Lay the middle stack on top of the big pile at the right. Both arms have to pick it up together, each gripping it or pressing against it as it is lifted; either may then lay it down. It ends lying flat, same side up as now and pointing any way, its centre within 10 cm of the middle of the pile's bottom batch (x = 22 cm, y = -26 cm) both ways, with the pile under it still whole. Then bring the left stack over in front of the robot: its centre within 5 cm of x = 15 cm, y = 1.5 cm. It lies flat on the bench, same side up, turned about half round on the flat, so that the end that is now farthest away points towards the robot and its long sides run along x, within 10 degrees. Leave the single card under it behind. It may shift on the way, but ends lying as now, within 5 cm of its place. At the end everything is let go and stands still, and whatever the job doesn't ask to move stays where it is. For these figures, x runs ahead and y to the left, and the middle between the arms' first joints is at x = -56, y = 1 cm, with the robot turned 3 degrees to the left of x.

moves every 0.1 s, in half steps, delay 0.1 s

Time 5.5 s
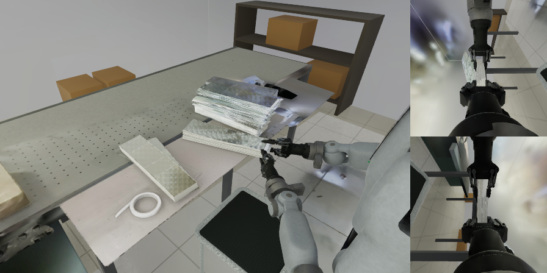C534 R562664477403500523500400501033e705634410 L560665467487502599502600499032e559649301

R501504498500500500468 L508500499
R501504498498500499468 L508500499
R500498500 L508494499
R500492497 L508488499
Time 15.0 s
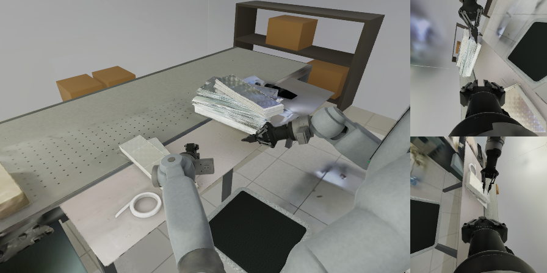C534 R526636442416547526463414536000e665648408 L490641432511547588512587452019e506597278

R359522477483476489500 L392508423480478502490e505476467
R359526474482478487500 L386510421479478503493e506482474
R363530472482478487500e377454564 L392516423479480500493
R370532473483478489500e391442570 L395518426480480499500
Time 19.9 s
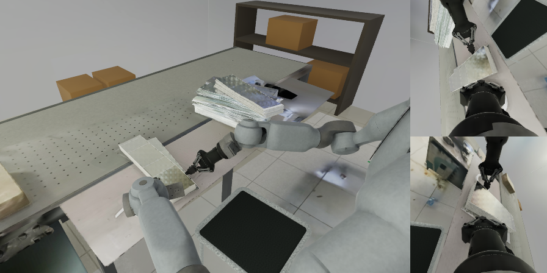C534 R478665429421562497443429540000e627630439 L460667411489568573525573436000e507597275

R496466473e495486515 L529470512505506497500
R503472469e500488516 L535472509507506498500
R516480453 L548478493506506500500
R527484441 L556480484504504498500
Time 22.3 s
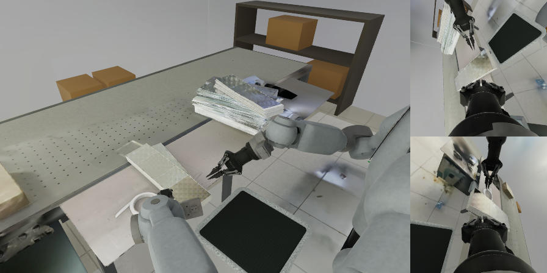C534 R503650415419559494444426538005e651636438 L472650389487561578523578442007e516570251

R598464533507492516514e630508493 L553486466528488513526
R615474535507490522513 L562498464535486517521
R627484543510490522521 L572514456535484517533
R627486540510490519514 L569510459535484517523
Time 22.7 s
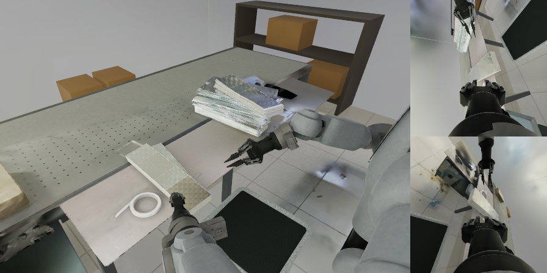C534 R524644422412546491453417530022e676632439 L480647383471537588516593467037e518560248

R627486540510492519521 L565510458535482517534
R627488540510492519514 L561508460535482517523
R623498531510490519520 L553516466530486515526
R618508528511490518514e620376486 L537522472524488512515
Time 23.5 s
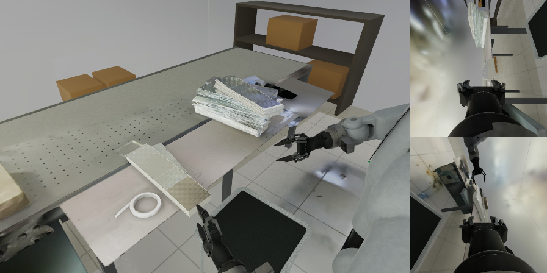C534 R569642432403517482481402511068e723593437 L494652373454502589502600499085e518580250

R602552503508492515519 L498542496e515540497
R601548502508490515513e519476484 L495540496
R597548507508492515519e517494477 L497538497
R590542509508494515513 L497536497
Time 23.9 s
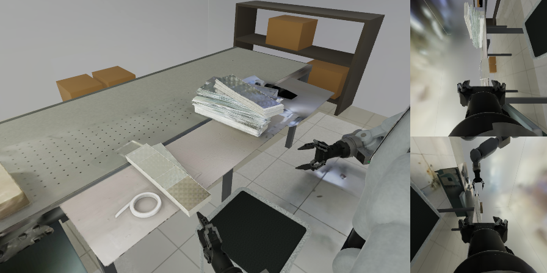C534 R589649432403505476494400503090e727585436 L494660373454502589502600499085e520586250

R569534506505496510512 L497528497
R546526505503498505506 L498520499
R523514501 L498510499
R507508501
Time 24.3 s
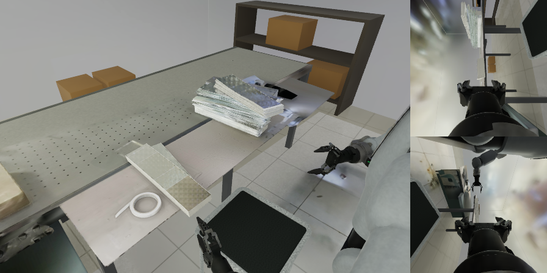C534 R599654433404501473499400500101e728586434 L494664373454502589503600499085e521590251

hold
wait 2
R484504491 L499498502
R467504483 L499496502
R432502468499504502494 L496492505498498499500
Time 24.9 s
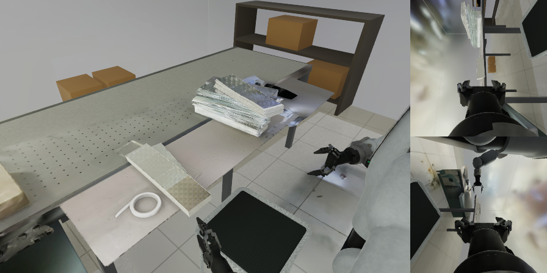C534 R596655431404501474499400500101e728591431 L494664373454502589502600499085e521590251

R404504458499506502494 L495488506
R387500451499506504490 L495482509500498497495
R381500451499506504493 L494484508500498497495
R378500449499508504490 L494484510498500499494
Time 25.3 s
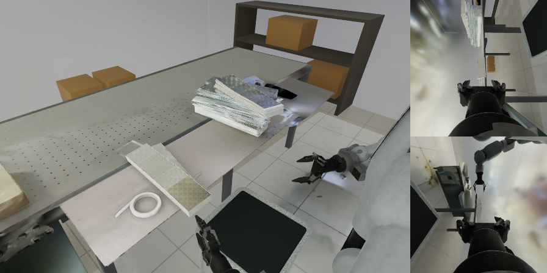C534 R576658422403502478498400500091e723608423 L493662374453504588504600498081e520588251

R378500449499508504493 L492484509497500497500
R380500447499506504491 L492482509497498497495
R380502450500506503494 L495482509
R381506451499506502491e413590444 L495484509500498497495
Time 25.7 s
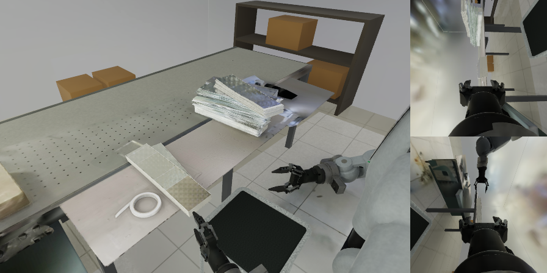C534 R552660412402501483499400500081e710628413 L492660375452506588505600496076e519585250

R381506448499506502493e406582444 L492484509497498497500
R381508451499508502490 L494482510
R381508451499508502493 L495482509500500497500
R386508452499506502492 L495486506
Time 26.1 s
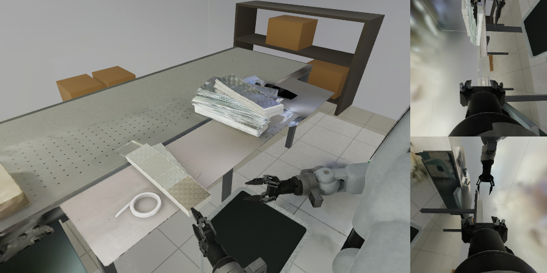C534 R528662402401501488499400500070e691643404 L490657377452509587507600494073e519582250

R390508456499504502495 L496486507497498497500
R407506470 L498490506498498499495
R422504481498502499500 L500490506501500498495
R447504494 L499496502
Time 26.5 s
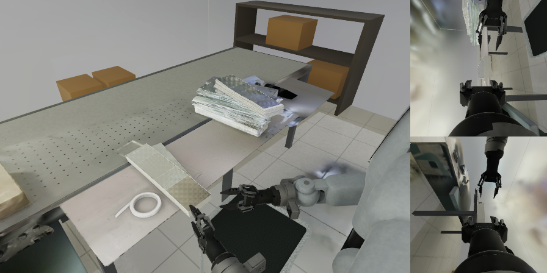C534 R509663396401501490499400501066e675649400 L490656377451510587508599493069e518581250

R465500494e467502530 L499496502
R484504500e486498532
R497504497
R502504501
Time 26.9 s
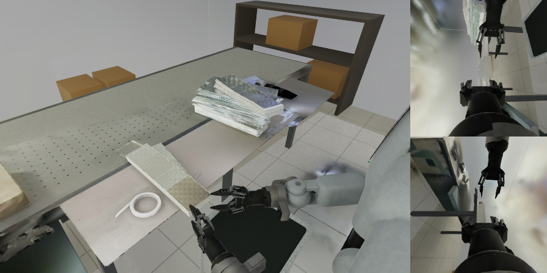C534 R504663395401501490499400501066e669650402 L489656377451510587508599493068e518580250

hold
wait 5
R483500499
R466500497
R448496493
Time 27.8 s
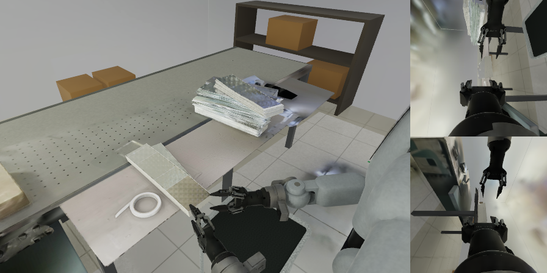C534 R502664395401501490499400501066e666650403 L489655378451510587509599494068e518580250

R441498492e442500524
R453498494e453496533
R468498494
R484498494502500501460
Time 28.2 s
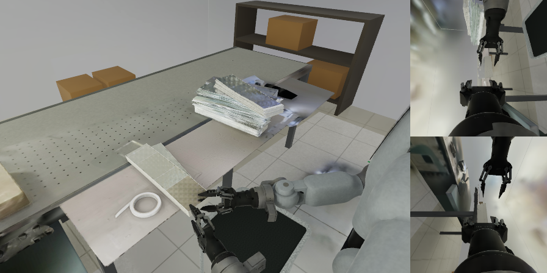C534 R493664394400501490499400500066e658650406 L489655378451510587509599494068e518580250

R494498495499500502460
R498498496499500502460
R500508497500500497462e498498509
R500508497500500497461e498498509
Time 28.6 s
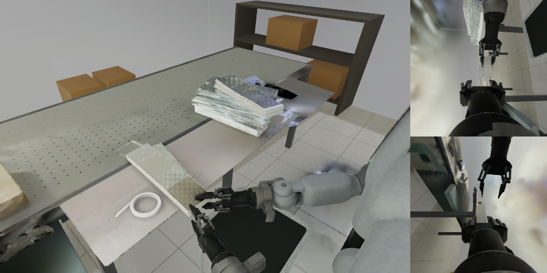C534 R492662394400499491501400501040e657650406 L489655378451510587509599494068e518580250

R500508497500498497461
R500502497
R500496497497500497490
R498484499494500495490
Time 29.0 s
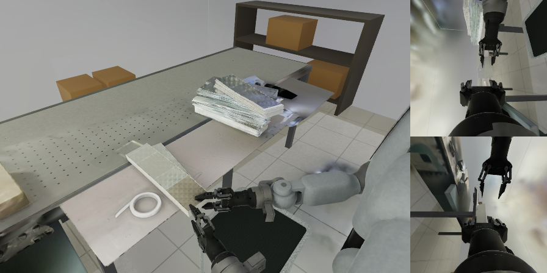C534 R492662394400501490499400501040e657650408 L489655378451510587509599494068e518580250

R497474500492500494490e498494530
R497462500494500495490e497490537
R496456499495498496490
R496456499
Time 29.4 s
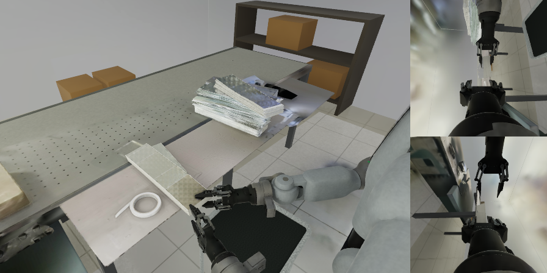C534 R492660395401507491492400505039e657649412 L489655378451510587509599494068e518580250

R496462499496500502490
R496470499e494494519
R496474499e494494519
R497480497
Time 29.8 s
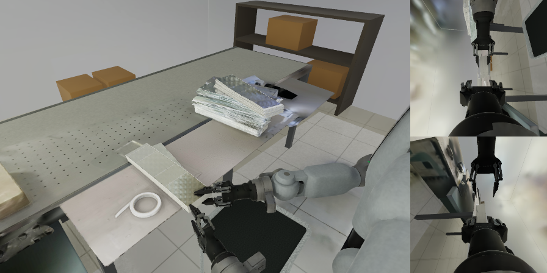C534 R492658395401509490491401507039e656649414 L489655378451510587509599494068e518580250

R497478497
R496478499
R496480499
R496482499
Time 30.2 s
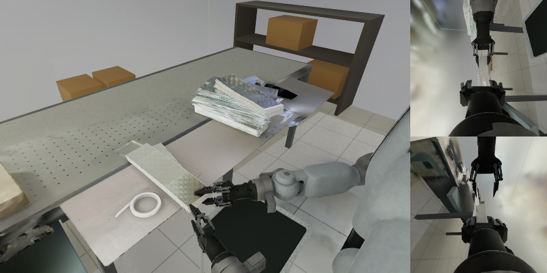C534 R492658395401508491491401507039e656648415 L489655378451510587509599494068e518580250

R496482499
R496482499
R496482499
R496482499
R497484497
R497488497
R498492499
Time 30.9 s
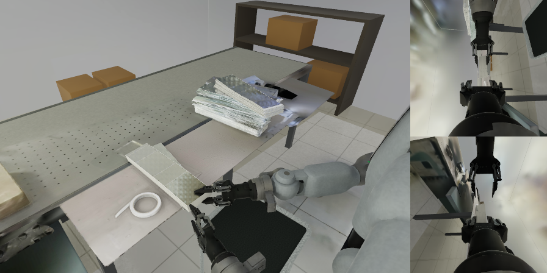C534 R492657395401507490492401507039e656648415 L489655378451510587509599494068e518580250

R498492499
R498492499
R498492499
R498492499
R498494499
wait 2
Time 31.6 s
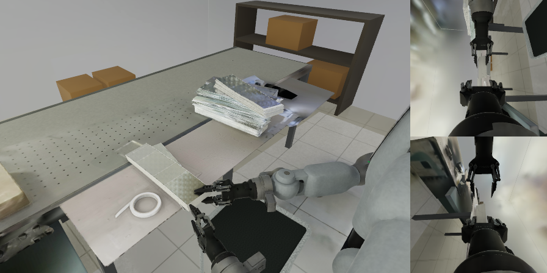C534 R492656394401507490492401507039e656648415 L489655378451510587509599494068e518581250

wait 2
L493502515
L487502531
L478500547
Re496492523 L473504553
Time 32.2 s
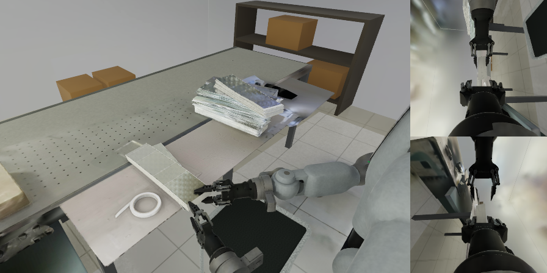C534 R492656394401507490493401507039e656648415 L487656383451511587509599493068e518584251

Re495492527 L473502550
R502504501 L474504546
R502506501 L478504539
R503506503 L480504533
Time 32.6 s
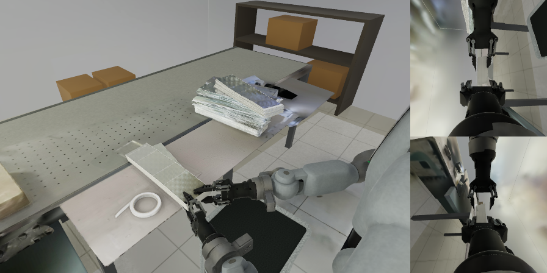C534 R491655394401506490493401507039e655647418 L483656393451510587509599493068e518591255

R503506503 L484504525
R503506503e497492521 L485502521
R503506503e497492521 L491502511499500502460
R503508503 L496502505499500502460
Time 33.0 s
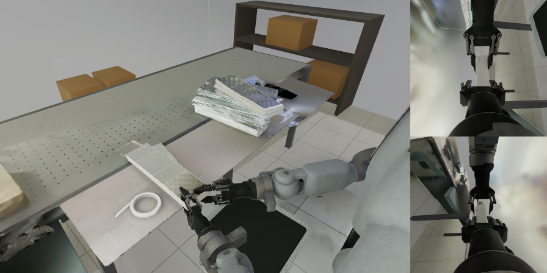C534 R491655394401506490493401508039e655647419 L480657397451510587509599493058e518594257

R503508503 L500502500500500500460
R503510503 L499498502500500500462
R503510503 L499498502500500500463
R502510501 L500498500500500500463e507506495
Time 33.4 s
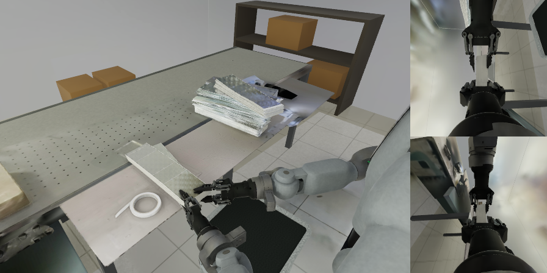C534 R491654394401505490494400507040e655646420 L480657397451511587509599493038e518595257

R502510501 Le507506495
R502510501500500497521
R502510501500500497521
R502510501501500498519
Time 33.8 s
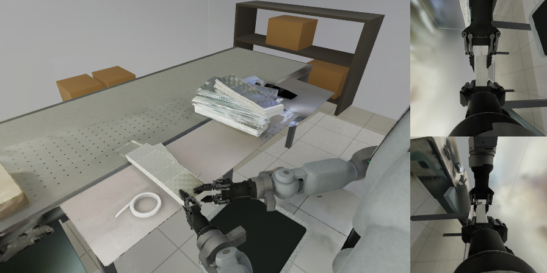C534 R491653394401505490494400507054e655646420 L480657397451511587509599492038e519595256

R503516503500500497507
R503518503
R503520503
R503518503
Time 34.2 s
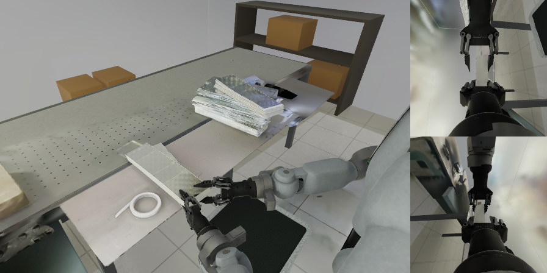C534 R491653394401504490495400507060e655646421 L480657397451511587509599492038e519595256

R503518503
R514512502
R524512502
R547510506
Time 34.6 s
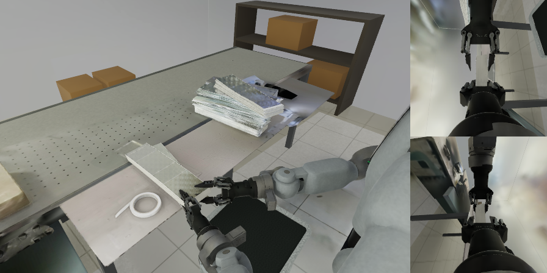C534 R493654395401505490494400507060e658646421 L480657397451511587509599492038e519595256

R564508508
R581506516501498498500 L500494500503500503490
R590506521 L500488500506500505490
R596508532501496498507 L500482500508500506490
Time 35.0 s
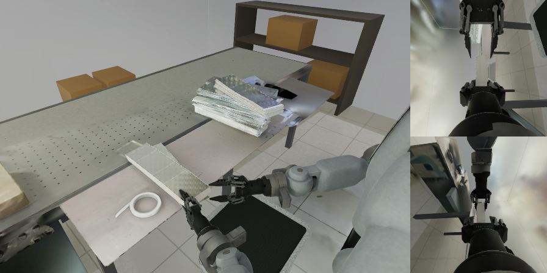C534 R508653398401505489494400506060e671642425 L480657397451509587508599494038e519596256

R599508532500494500507 L502474501508502509490
R601508539503496500510 L500464503511502512490
R602510537501496498506 L500454506515502513490
R605510537501494498508 L505450504515506513490
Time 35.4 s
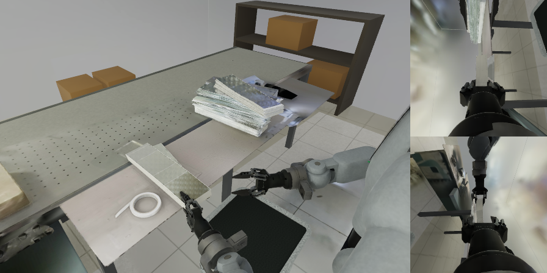C534 R527653405401503486496400506071e689633431 L481656395451505587504600497038e519596256

R605512540503494500506 L510454501512512510490
R607512541503496500509e586428513 L518462492509520508490
R610514541503496497506e583422510 L523468485508526506490
R612514541503496497509 L527472484506532505490
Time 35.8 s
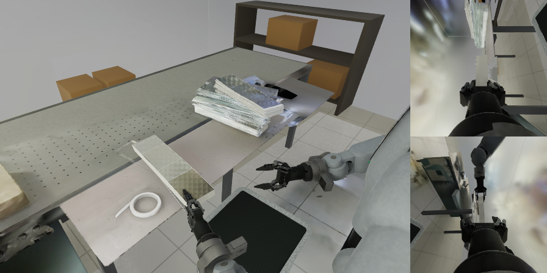C534 R548653413402501482498400504080e706618436 L485653393462500593502600500038e519592254

R613512544501494498506 L526474482505532504490
R611514542501494498509 L521472484505532504490
R611516545503496497506 L522470487506532505490
R613518544504496495508 L521470491507534504490
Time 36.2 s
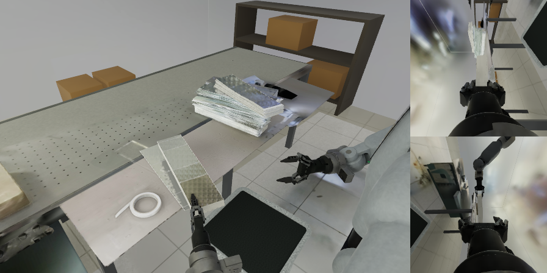C534 R570652421402499478500400503090e717600441 L493653389486501599501600499038e517586253

R613518544503494497506e528412516 L521472494506534502490
R608518543503494497508e518424513 L518472494506534502490
R606520543503496497506 L517470496507534501490
R582518533504498495506 L517470501507534501490
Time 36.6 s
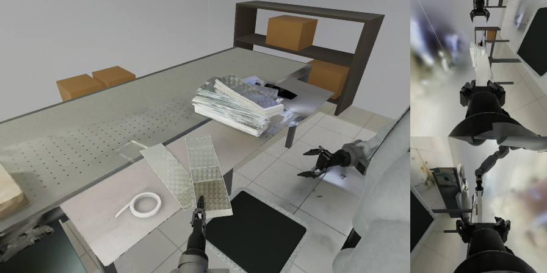C534 R591652429403498474502400502099e721585444 L501652386513502599501600498038e516586254

R559518524502498494500 L519470506507534501490
R531512510 L519468511508536499490e495538525
R515514505 L518466516508536499490e491542532
R506510500 L519464521507534498490
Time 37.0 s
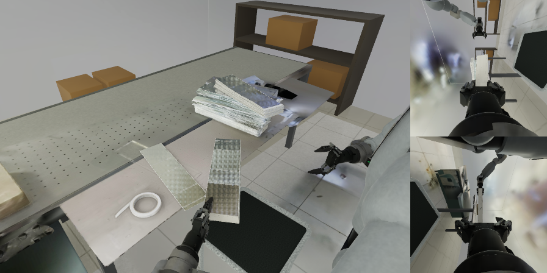C534 R598653432404499473500400501101e721578446 L509653386541503591501600497038e513590260

R506510500 L517464523507534498490
R506508500 L526466528508536497490
R506508500 L531470529505536497490
R504508501 L532474527504534498490
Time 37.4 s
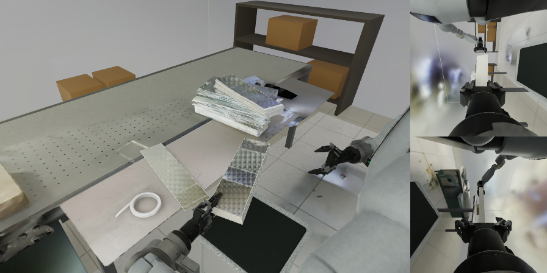C534 R598653432404499473500400501101e721578446 L517651389564502577500600497038e506590274

R503510500 L530476526504534498490
R503508500 L520474525505524497490
R503508500 L510474522505514497490
R503508500 L497474513504504495490
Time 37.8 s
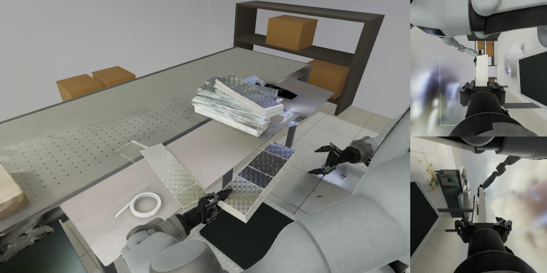C534 R598653432404499473500400501101e721578446 L523651391578503563499600497038e499587288

R503510500 L495476512504500495490
R503510500 L494472510507498495490
R503506500 L492470512508498494490
R503506500 L494470513508498494490
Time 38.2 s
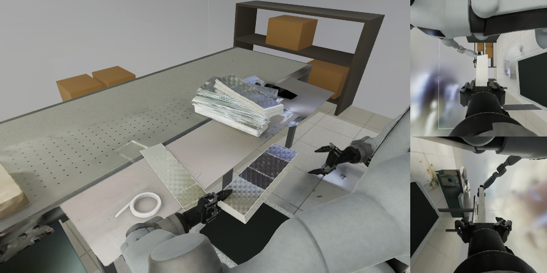C534 R599653432404500473500400500101e721578446 L523651391578503562499600497038e498586290

R503506500 L497474510505498494490
R503506500 L497476510504498495490
R503506500 L497476510504498495490
R503506500 L497476510507498495490
